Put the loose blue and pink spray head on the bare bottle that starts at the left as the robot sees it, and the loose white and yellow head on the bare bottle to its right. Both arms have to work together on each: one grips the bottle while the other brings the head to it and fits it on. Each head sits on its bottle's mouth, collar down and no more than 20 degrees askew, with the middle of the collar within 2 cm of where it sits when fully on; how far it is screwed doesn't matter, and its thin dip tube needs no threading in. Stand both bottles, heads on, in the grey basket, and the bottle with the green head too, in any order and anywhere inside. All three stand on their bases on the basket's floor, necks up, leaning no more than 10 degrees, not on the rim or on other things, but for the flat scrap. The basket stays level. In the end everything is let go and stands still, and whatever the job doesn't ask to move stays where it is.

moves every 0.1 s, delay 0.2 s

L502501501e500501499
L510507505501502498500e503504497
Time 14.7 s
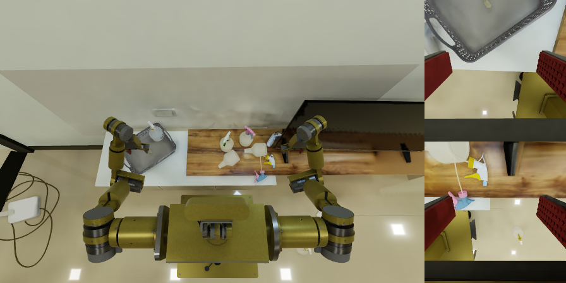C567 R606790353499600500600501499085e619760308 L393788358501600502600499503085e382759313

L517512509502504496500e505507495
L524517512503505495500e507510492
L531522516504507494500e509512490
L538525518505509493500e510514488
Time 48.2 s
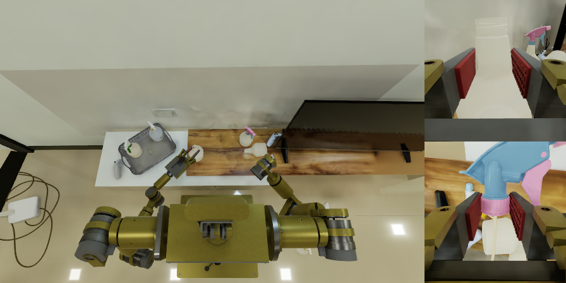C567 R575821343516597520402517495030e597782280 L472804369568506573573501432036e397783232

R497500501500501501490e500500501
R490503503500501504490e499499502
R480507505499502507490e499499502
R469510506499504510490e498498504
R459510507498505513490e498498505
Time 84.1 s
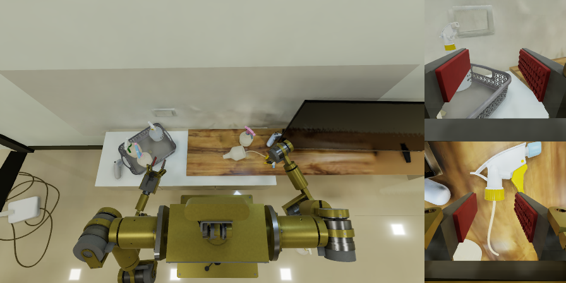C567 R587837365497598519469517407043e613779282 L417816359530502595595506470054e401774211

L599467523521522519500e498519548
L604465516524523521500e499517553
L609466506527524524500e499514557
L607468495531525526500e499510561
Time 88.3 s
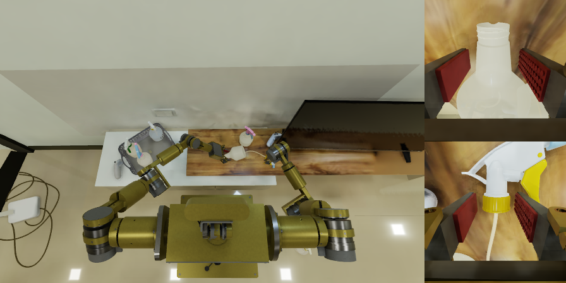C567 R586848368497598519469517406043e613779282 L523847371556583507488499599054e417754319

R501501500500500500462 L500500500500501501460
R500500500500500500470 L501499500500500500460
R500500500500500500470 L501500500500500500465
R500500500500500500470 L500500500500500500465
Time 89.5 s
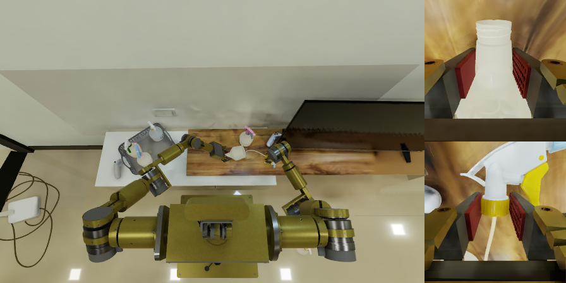C567 R587844367497598519470517406030e613779282 L525848372556583507488499599036e419752320

R500489500
R499489500
R499489501
R500489501
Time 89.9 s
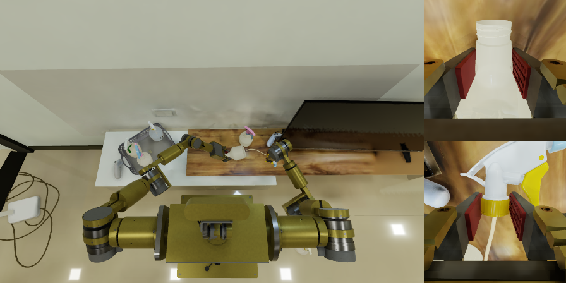C567 R587840367497598519470517406030e613779284 L525848372556583507488499599036e419752320

R500488500
R500489500
R500489501
R500489501
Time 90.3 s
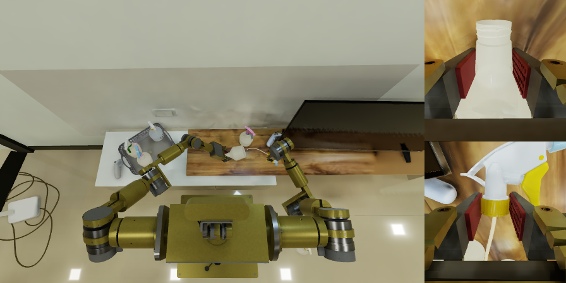C567 R587835367498598519470517406030e613778285 L525848372556583507488499599036e419752320

R499489501
R499493500e494500501
R500493500e493500501 L500495500
R500491500 L500491500
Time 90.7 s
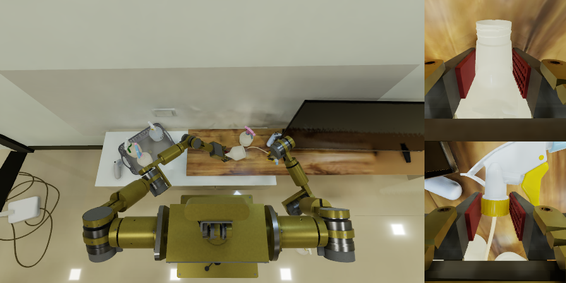C567 R587830367497598519470517406030e613777287 L525848372556583507488499599036e419752320

R500489501 L499490501
R499489500 L499491501
R499489500 L500491500
R500489501 L500490500
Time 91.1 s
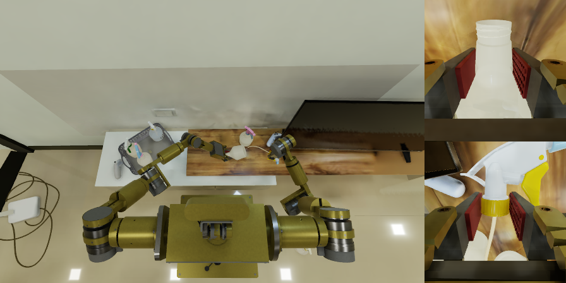C567 R587827367497598519470517406030e611777288 L525844371556583507488500599036e418752321

R500488501 L499490501
R500488500 L499490501
R500494501 L500495501
R500499501 L500499500
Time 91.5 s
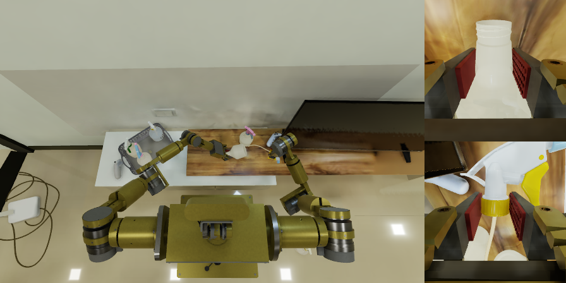C567 R587822367497598519470517406030e610776290 L525840371556583507488500599036e416751321

hold
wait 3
L500500500499499499490e499501500
L500499498496496497490e496503499
L500498495492492495490e491507497
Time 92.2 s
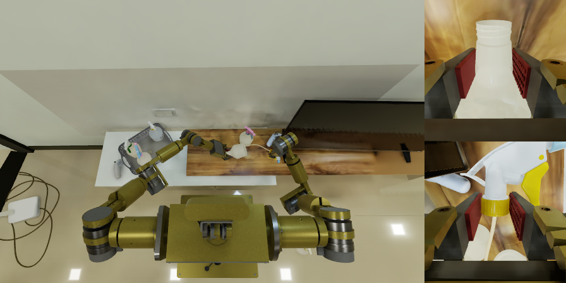C567 R587821367497598519470517406030e610775291 L525839371556582507488500599036e415751322

L501496494489488492490e487510495
L500495492485484490490e482513493
L497494491481481489490e478515491
L496491492479479487490e475516489
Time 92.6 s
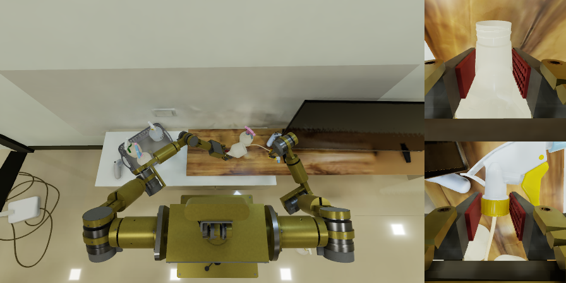C567 R587821367497598519470517406030e610775291 L526837369562578504474515595036e411754320

L494487493476477486490e471517486
L489485493472476485490e470517484
L485484496470475484490e467516481
L481482498468473484490e464515479
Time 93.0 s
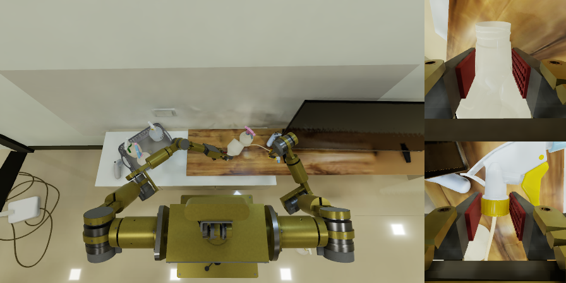C567 R587821367497598519470517406030e610775291 L524832366576565502453553570035e400761315

L477480499466474484490e464513477
L472480501465475484490e464511476
L469480503464475484490e463509475
L466481503463476483490e464506474
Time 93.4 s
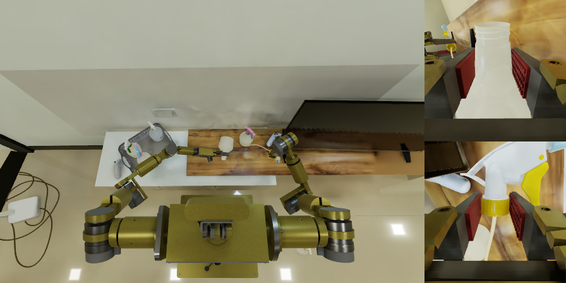C567 R587821367497598519470517406030e610775291 L516822365588547507453587513035e385767307

L464482504463477483490e465504474
L462484504463479484490e466501475
L461485503464480484490e467498475
L462487503466482485490e470496477
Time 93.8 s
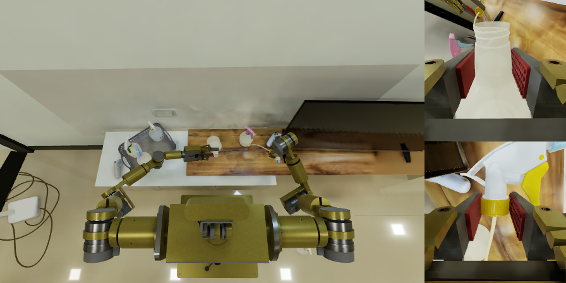C567 R587821367497598519470517406030e610775291 L502813367593531518482584448035e369769296

L464491502467484486490e473495479
L467493502470485487490e475493481
L470494500473487488490e478493483
L473496500476489489490e481493485
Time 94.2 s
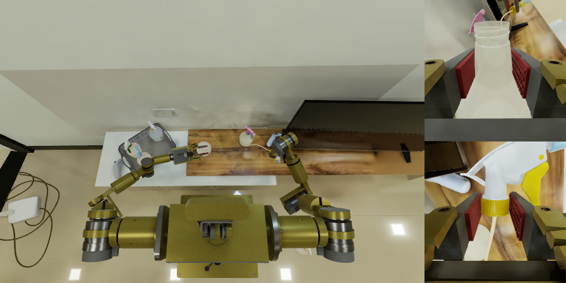C567 R587821367497598519470517406030e610775291 L487807369593523530517546413035e357768287

L478498499480491491490e485493488
L482498499483493492490e487494491
L487500499488495495490e491495494
L492501500493497497490e495497496
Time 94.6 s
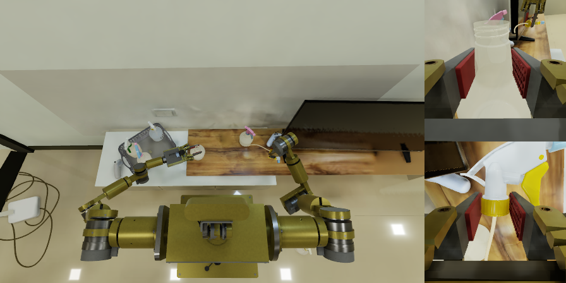C567 R587821367497598519470517406030e610775291 L477805369591520537535510407035e349765281

L497500500e499499499
hold
hold
hold
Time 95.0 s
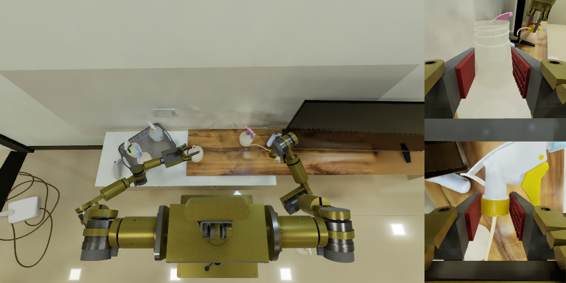C567 R587821367497598519470517406030e610775291 L474805369590520538539500408035e347764280

hold
R498500500e499500500
R494500501500501501490e499500501
R488500503501502503490e500499501
R482500505501503505490e501499502
R477500506500504507490e501498503
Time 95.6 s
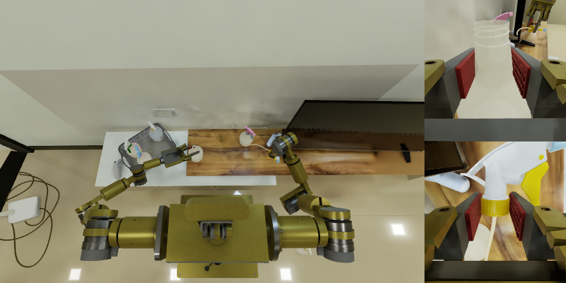C567 R586820367496598519468517407030e610775291 L474805369590520538539500408035e347764279

R472499506500505509490e501498504
R467499506500506510490e501498504
R463498505499507511490e501497505
R458497504498508512490e501497506
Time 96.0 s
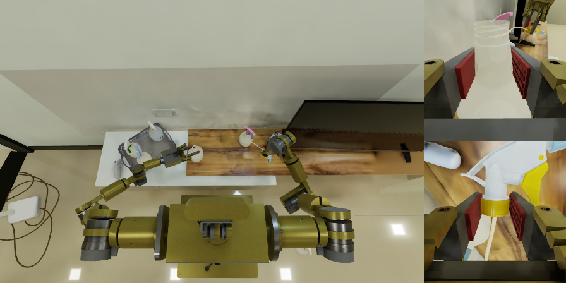C567 R574820370485597521459513410030e610774293 L474805369590520538539500408035e347764279

R454495502496509514490e501496506
R451493500495509515490e501496506
R449491498493510516490e501496506
R447489495491511517490e501496506
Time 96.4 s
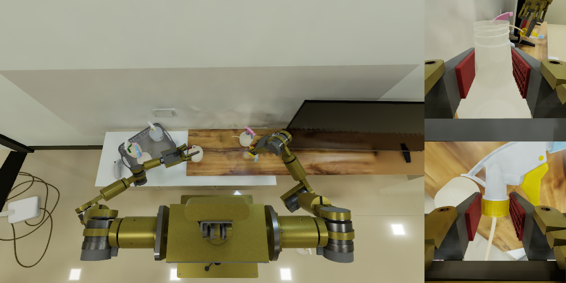C567 R557819372471593520447502415030e611773295 L474805369590520538539500408035e347764279

R447487493489512517490e502496506
R447484490487513518490e502496506
R446481488485513518490e502496506
R448479486483513518490e502495508
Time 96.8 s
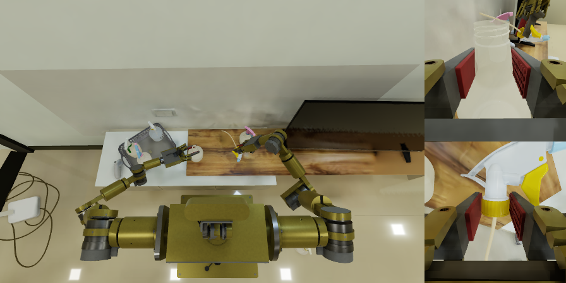C567 R530813370447584515435472430030e611771298 L474805369590520538539500408035e347764279

R450476485480514518490e502495507
R453475484478513517490e501494508
R454472485476513516490e501493509
R459472486474513515490e501493509
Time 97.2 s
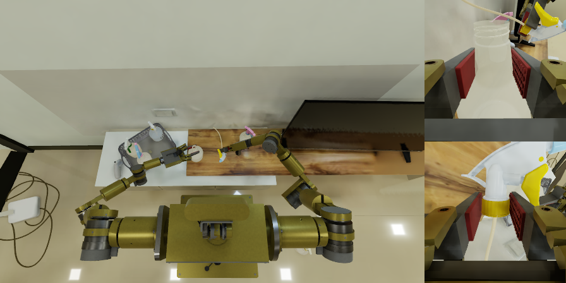C567 R507803365428569507436436458030e612769301 L474805369590520538539500408035e347764279

R462470487473513515490e501494507
R466470489472512514490e501494507
R469470491471512512490e501494507
R473470494470512512490e501494507
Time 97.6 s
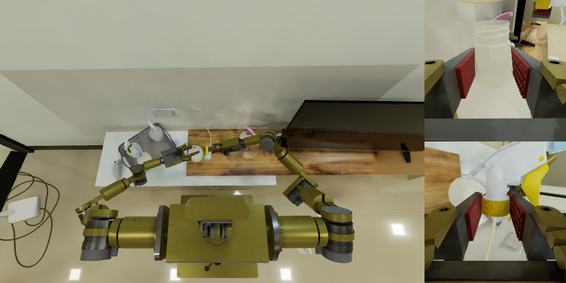C567 R490791360415552501448415495030e613767304 L474805369590520538539500408035e347764279

R476471496470511512490e501494506
R480474499470510510490e501494507
R482475501470509509490e500494507
R484477505471509509490e500494506
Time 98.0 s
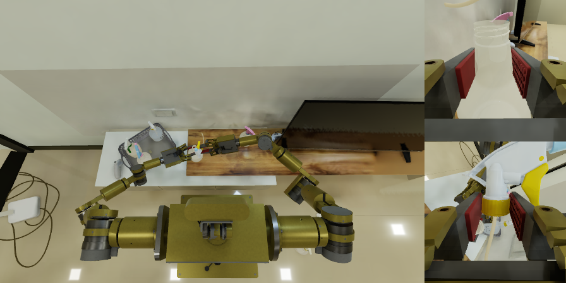C567 R476776357405531497472418550030e613764307 L474805369590520538539500408035e347764279

R487479507472508508490e501494506
R490482507473507507490e500495505
R492484510475507507490e501496504
R493488510477506506490e501496504
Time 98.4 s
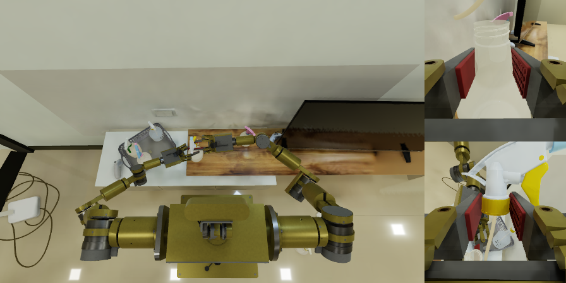C567 R470766359401516500491446584030e614762310 L474805369590520538539500408035e347764279

R495490510478506505490e501496504
R496492510481505505490e501496503
R497494509484504504490e500497503
R498495509486504503490e500497502
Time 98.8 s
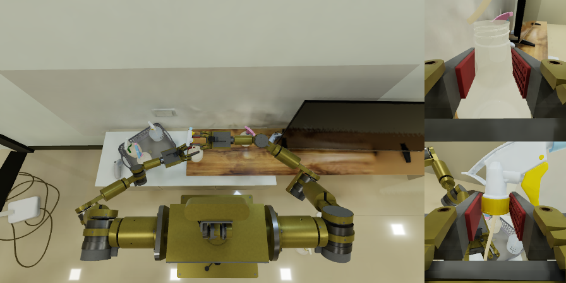C567 R467760364400507506504479598030e614760311 L474805369590520538539500408035e347764279

R499496507489503503490e501498502
R499498504493502502490e500498501
R500499503496501501490e500499501
R500500501e499500500
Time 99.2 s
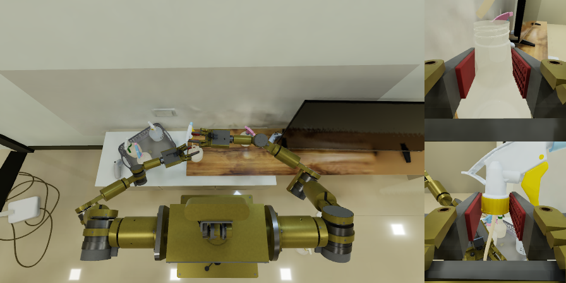C567 R466758368401503510510499599030e614759312 L474805369590520538539500408035e347764279

hold
hold
hold
hold
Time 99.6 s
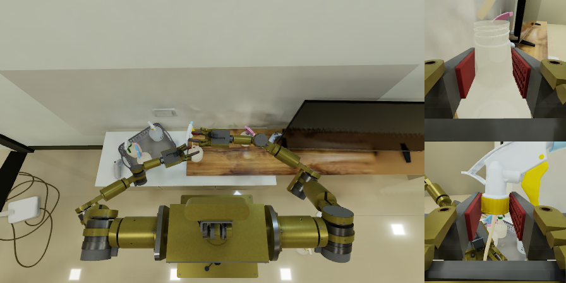C567 R466758368401503511511502599030e614759312 L474805369590520538539500408035e347764279

R500507502e498502499
R502525507501500498490e491509493
R503545510502501497490e484517486
R503556506e479521480
R503559499e477520479
R502549493498500501490e480516481
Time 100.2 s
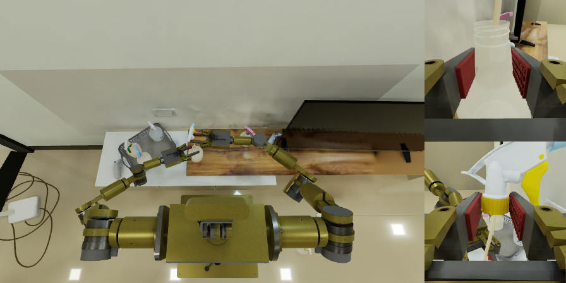C567 R468772371401505511511498599030e610763308 L474805369590520538539500408035e347764279

R500529492e486510488
R499510497e494504495
hold
hold
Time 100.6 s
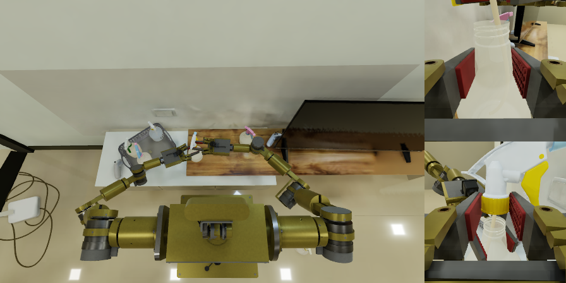C567 R468790369401505511511500599030e603770302 L474805369590520538539500408035e347764279

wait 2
R500503500
R499505499
R499505500
R499504500
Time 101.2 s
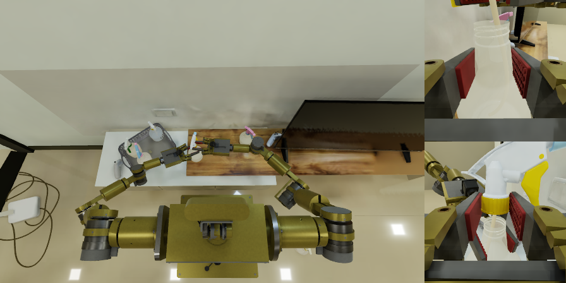C567 R468790369401505511511500599030e602770301 L474805369590520538539500408035e347764279

R499504500
R500503500
R500503500
R500503500
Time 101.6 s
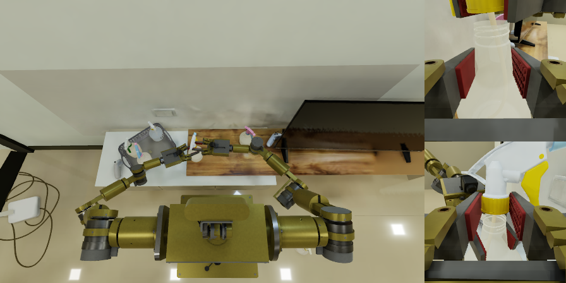C567 R468792369401505511511500599030e601770301 L474805369590520538539500408035e347764279

R500503500
R500502500
R500502500e502497505
R500503500e502497505
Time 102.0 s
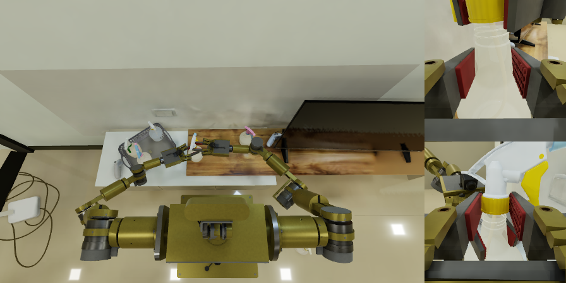C567 R468793369401505511511500599030e601770301 L474805369590520538539500408035e347764279

R500504499
R500502500
R500502500
R500502500
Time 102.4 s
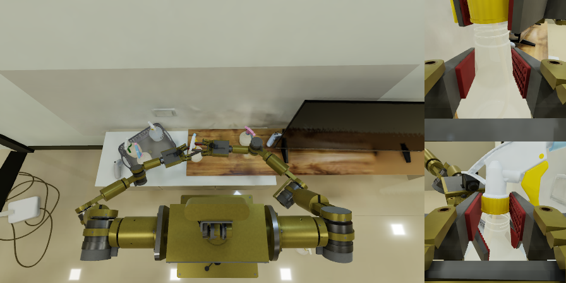C567 R467793368401504511511500599030e601769302 L474805369590521538539500408035e347764279

R500503500
R500503500
R500503500
R500502500
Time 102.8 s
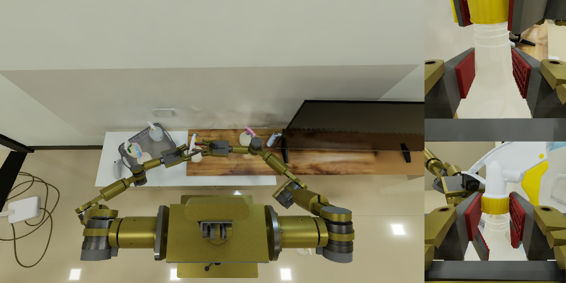C567 R467794368401504510510500599030e600769302 L473806369590521539540499408035e347764279

hold
hold
hold
hold
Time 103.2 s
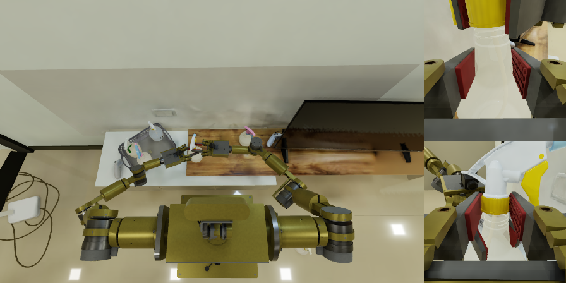C567 R467794368401504510510500599030e600769302 L473806369590521538539499408035e347764279

R500496500
R500491500
R500489500
R501489500
R502494501
R504499501
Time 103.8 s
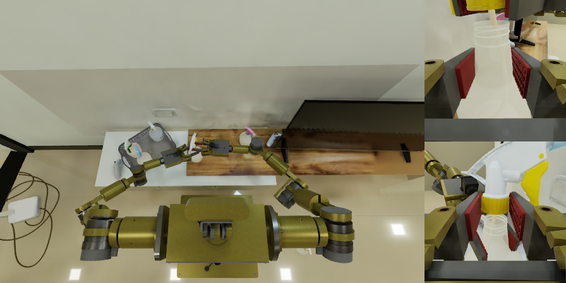C567 R468792368401504511511501599030e602769302 L473806369590521538539499408035e347764279

R502502501
R500504500
R500503500
R500503500
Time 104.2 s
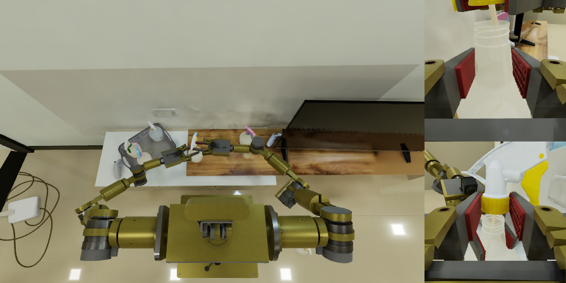C567 R469792369401505511511500599030e603769302 L473806369590521538539499408035e347764279

R500503500
R500503500
R500503500
R499502500e500497504
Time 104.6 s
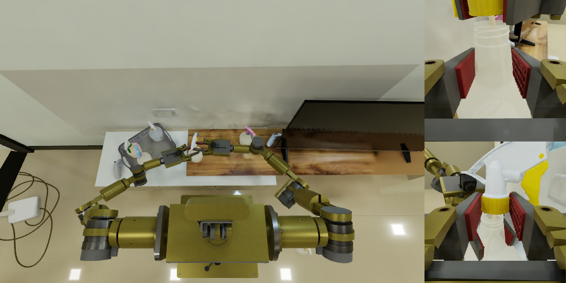C567 R469793369401505511511500599030e602769302 L473806369590521538539499408035e347764279

R499502500e501497504
R501504499
R500502500
R500502500
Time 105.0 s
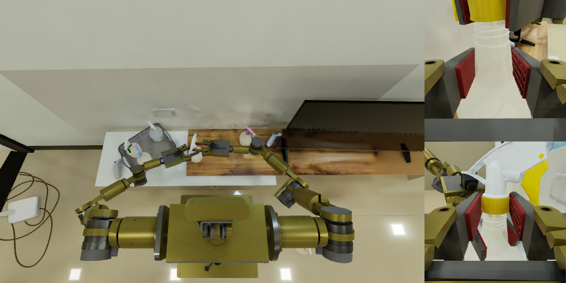C567 R468794368401504511511500599030e602769303 L473806369590521538539499408035e347764279

hold
R500501500
R500502500
R500502500
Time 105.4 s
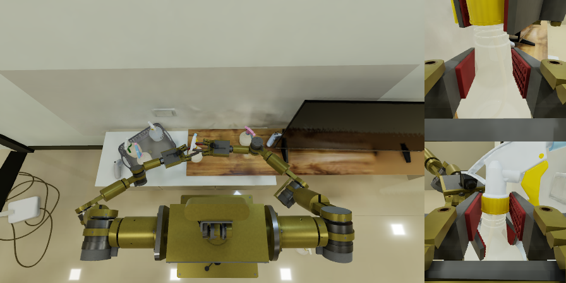C567 R468794368401504511511500599030e602769303 L473806369590521538539499408035e347764279

R500502500
R500503500
hold
hold
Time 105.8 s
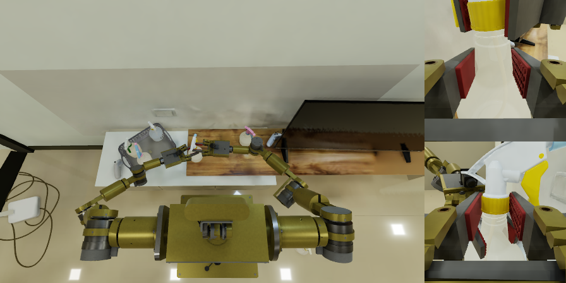C567 R468795368401504511511500599030e601769303 L474806369590521538539500408035e347764279

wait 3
R500500500499500500514
R500500500499500500508
R500500500500499500507
hold
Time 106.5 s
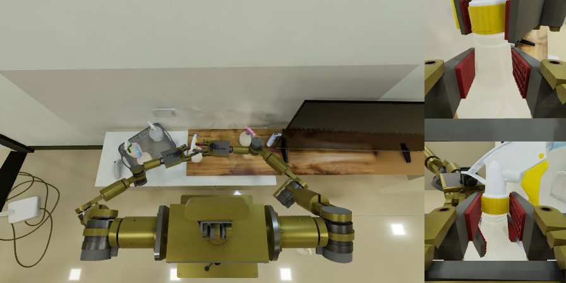C567 R468795368401504510511501599033e601769303 L474806369590521538539500408035e347764279

hold
hold
hold
R504500499
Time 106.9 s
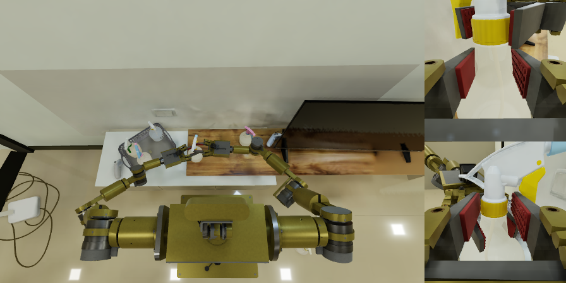C567 R469797368401505510510501599036e601769303 L474806369590521538539500408035e347764279

R508500499
R510500499
R511501499
R510501500500500500506
R509501500500500500506
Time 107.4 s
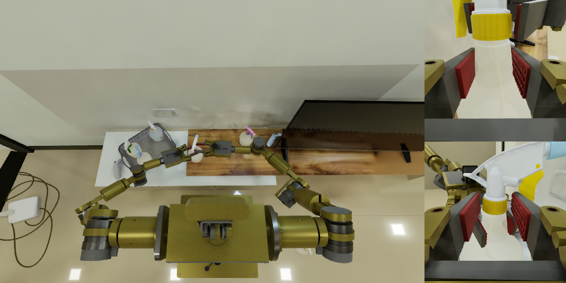C567 R471796368401504510510500600036e603769302 L474806369590521538539500408035e347764279

R506500500500500500506
R506500500
R507500499
R507500499
